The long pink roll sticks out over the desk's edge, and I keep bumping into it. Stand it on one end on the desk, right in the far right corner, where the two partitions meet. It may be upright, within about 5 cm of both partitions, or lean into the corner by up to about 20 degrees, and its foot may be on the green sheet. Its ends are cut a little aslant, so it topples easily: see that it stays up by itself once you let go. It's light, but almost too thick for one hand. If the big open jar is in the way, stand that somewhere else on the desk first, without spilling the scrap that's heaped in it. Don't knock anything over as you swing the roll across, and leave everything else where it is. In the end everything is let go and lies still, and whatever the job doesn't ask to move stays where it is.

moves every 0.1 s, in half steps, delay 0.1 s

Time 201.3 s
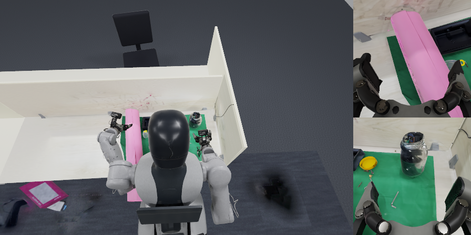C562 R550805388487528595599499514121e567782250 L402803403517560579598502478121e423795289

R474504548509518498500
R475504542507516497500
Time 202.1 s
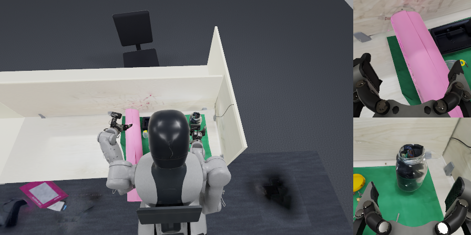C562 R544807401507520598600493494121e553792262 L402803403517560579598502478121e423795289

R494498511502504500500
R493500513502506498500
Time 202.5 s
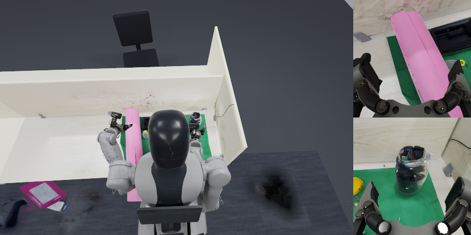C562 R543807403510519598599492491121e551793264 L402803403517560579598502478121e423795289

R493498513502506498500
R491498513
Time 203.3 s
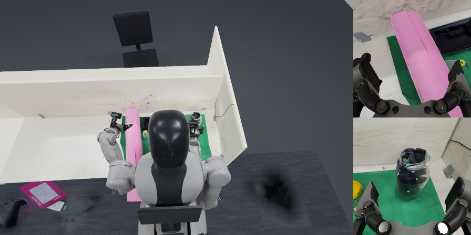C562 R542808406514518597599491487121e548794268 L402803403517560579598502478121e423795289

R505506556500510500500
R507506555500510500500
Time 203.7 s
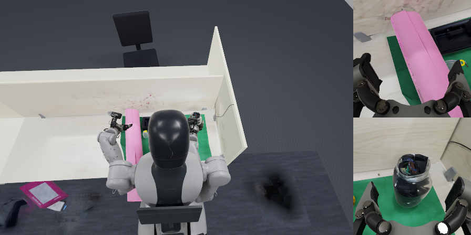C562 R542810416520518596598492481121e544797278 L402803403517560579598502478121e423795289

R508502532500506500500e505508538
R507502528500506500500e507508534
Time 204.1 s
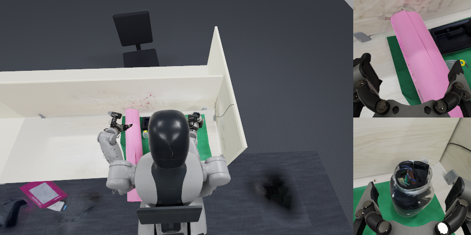C562 R544811422525518595597492476121e543799285 L402803403517560579598502478121e423795289

R502500513
R504500511500504502500
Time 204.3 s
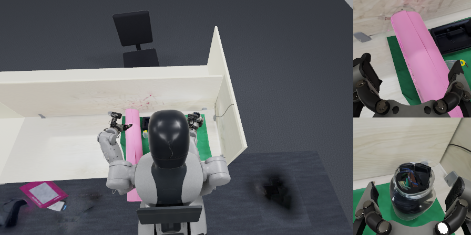C562 R544811423525517595597491476121e543799286 L402803403517560579598502478121e423795289

R504502511
R504500511e509504516
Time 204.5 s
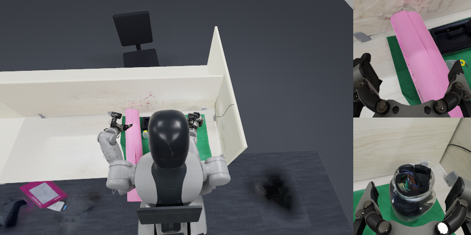C562 R544811424526517595596492475121e543799288 L402803403517560579598502478121e423795289

R506502511500504500460e513504517
R503502515500504498460
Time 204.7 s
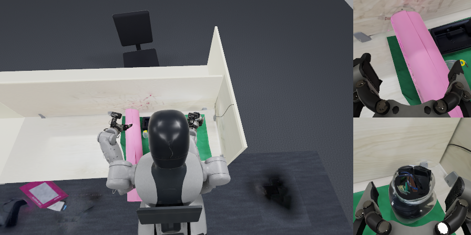C562 R545811425528518594596492473115e543799289 L402803403517560579598502478121e423795289

R499500514500502498460
R501498506500500500465
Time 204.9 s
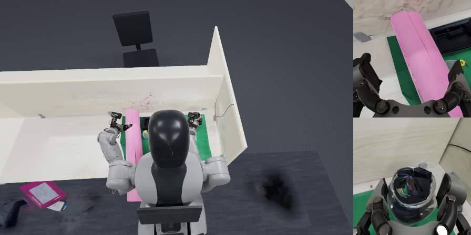C562 R545811426529518594596492472090e544799291 L402803403517560579598502478121e423795289

R498502502500500500475
R498504500500500500476
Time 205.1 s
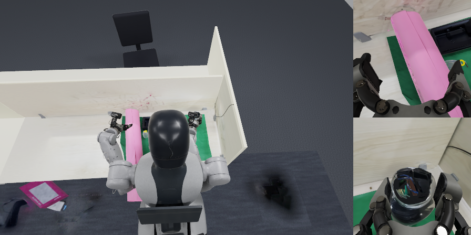C562 R545811427529517594596491472078e544799292 L402803403517560579598502478121e423795289

R498504500500500502477
R498504500498500502478
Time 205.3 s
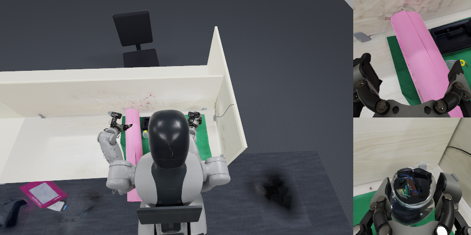C562 R545811427529517594596491472077e544799292 L402803403517560579598502478121e423795289

R498504500
hold
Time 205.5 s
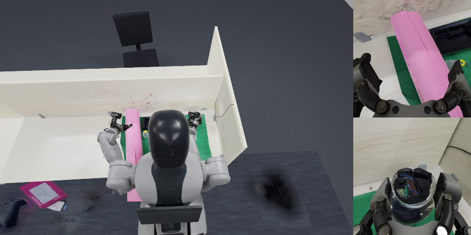C562 R545811427529517594596491472077e544799292 L402803403517560579598502478121e423795289

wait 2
R498496500498498498490
R498488500499498496490
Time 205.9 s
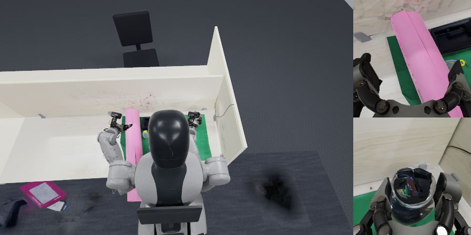C562 R545811427529517594596491472077e544799292 L402803403517560579598502478121e423795289

R498482500499498494490
R500476502500498492490
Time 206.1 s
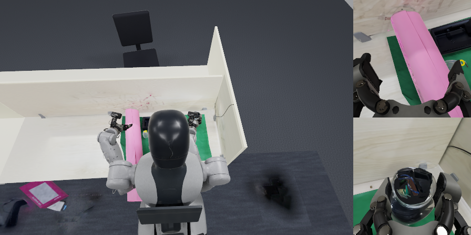C562 R545811427529519594596490473076e544799292 L402803403517560579598502478121e423795289

R502472502502498492490
R503466505504500493490
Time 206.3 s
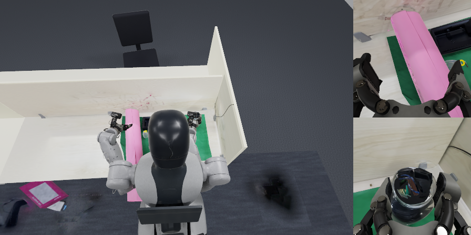C562 R544810427528520594596487474076e544799292 L402803403517560579598502478121e423795289

R503472505504500493490
R503476505505500497490
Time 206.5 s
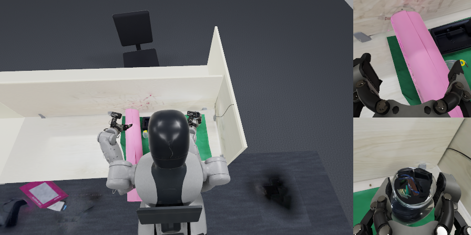C562 R544809427529520594595486474076e545799292 L402803403517560579598502478121e423795289

R504480503
R504482503
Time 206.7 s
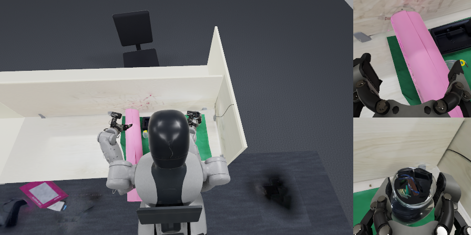C562 R544808427529520594595485474076e545800292 L402803403517560579598502478121e423795289

R504484503
R504486503
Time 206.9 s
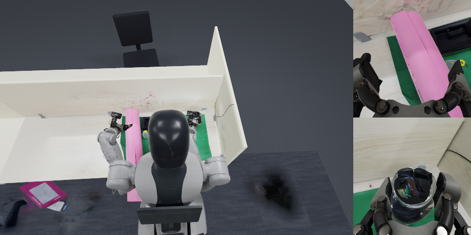C562 R544808427529519594595485474076e545800292 L402803403517560579598502478121e423795289

R504488503
R502492502
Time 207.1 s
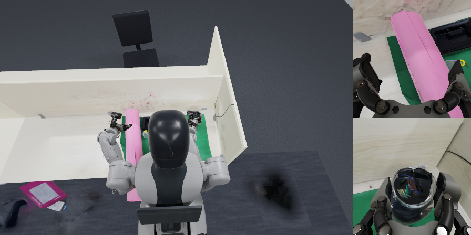C562 R544807427529519594595485474076e545800292 L402803403517560579598502478121e423795289

R502494502
hold
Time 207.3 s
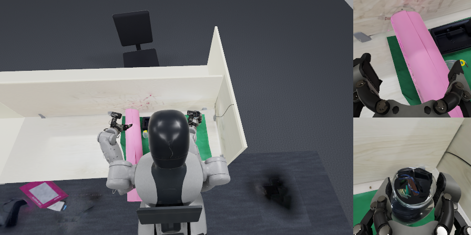C562 R545807427529518594595485474076e545800292 L402803403517560579598502478121e423795289

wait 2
R485498505500494498490 L503504484492498498500
R469500510500488500490 L506508471483496495500
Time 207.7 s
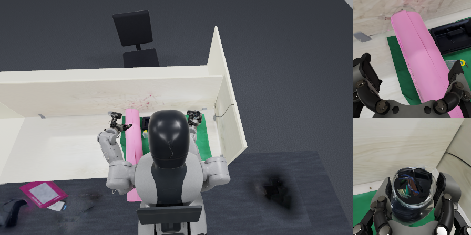C562 R544806428528518594595485474076e545800292 L402803402517561578598501479121e423795289

R454502515500482500490 L511508455475494491500
R448502516500480500490 L511510447469494490500e453490480
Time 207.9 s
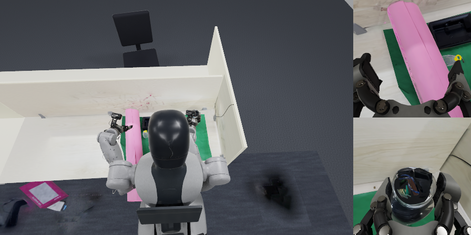C562 R542806428525517595596485478076e545800293 L403805400517564575598498480121e423795289

R444502517500478500490 L509508443467494491500e428484471
R441502519500478500490 L511516435465496493500
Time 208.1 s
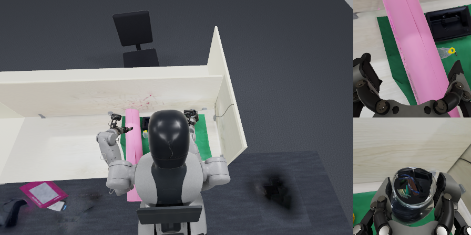C562 R537806430518517597598485485076e546800294 L404805395518571568598490484121e419794288

R444502517500478500490 L515516436465494491500
R445502518500480500490 L511520433462496494500e362424454
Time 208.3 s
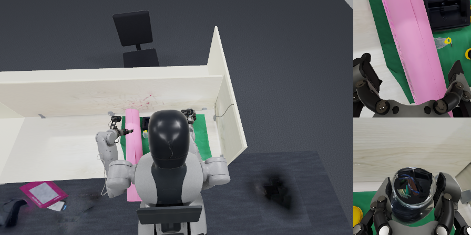C562 R529806432508517598599485495076e547800296 L406807387520580557598483489121e407790283

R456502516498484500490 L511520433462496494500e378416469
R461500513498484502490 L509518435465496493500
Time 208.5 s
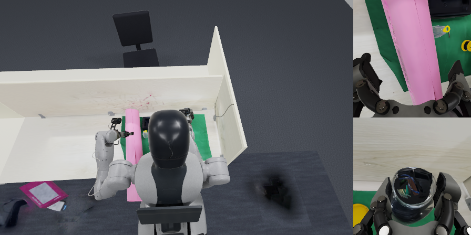C562 R524806434502517599599484501076e548800298 L407808380522586546597478494121e394783279

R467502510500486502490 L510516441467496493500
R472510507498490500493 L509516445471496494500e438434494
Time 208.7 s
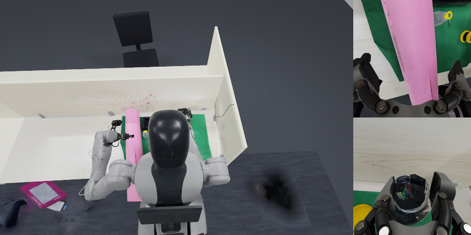C562 R521805436496516599599485506058e548800299 L409810374524590535597474499121e385775277

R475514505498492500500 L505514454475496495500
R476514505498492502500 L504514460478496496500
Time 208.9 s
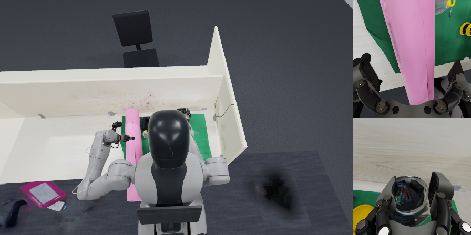C562 R518805437493516598598484509055e548800301 L410811368526593527596472503121e380770277

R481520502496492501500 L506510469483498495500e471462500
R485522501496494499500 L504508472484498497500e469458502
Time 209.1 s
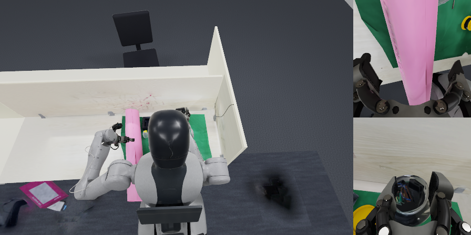C562 R516805437491516598598485512055e548800301 L411812365528594521595470507121e377766277

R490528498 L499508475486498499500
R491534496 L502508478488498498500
